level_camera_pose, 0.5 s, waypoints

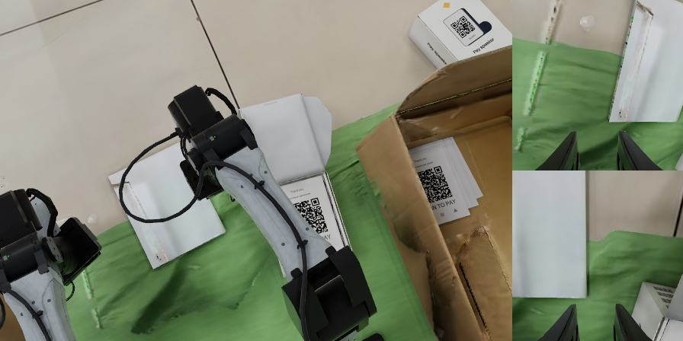R -65 1124 342, -10 99 12, 88 3 48, 25. L -270 1125 222, 16 94 30, 73 -32 61, 27. Camera 1262, 0 95 30, 100 0 0
R484781335490599512588503548025 L432781306516594530573468561027

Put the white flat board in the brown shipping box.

R477794340495600502588503547009 L437795316532590528561457567009
